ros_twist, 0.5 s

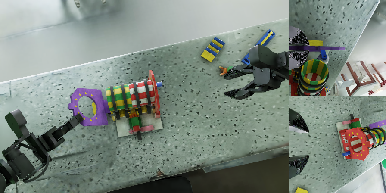R 401 -328 213, 14 55 -82, 97 -24 0, 47. L 399 174 125, 56 -57 -60, 2 -71 70, 8. Camera 148 -13 1018, 31 -5 -95, -17 -99 0

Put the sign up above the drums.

right_twist: {linear: {x: 0.000, y: 0.000, z: 0.000}, angular: {x: 0.00, y: 0.00, z: 0.00}}
right_gripper: {position: 0.048}
left_twist: {linear: {x: 0.013, y: -0.008, z: -0.006}, angular: {x: 0.00, y: 0.05, z: -0.06}}
left_gripper: {position: 0.000}
